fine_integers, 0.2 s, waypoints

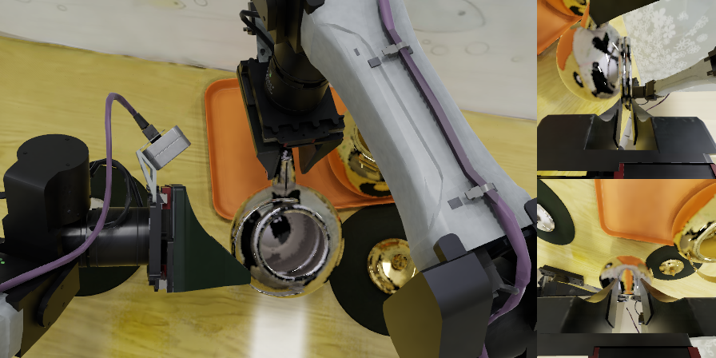R 335 -18 159, -4 14 -99, 31 -94 -15, 34. L 215 21 149, 18 -95 -24, -36 -29 89, 14. Camera 100 -23 699, 37 4 -93, 10 -100 0
33522,-1817,15863,-29547,-4784,239,3447,21490,2135,14906,18189,-2097,4235,1420

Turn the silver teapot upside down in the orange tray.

33463,-1843,15923,-29563,-4807,230,3442,21498,2108,14959,18257,-2171,4278,0
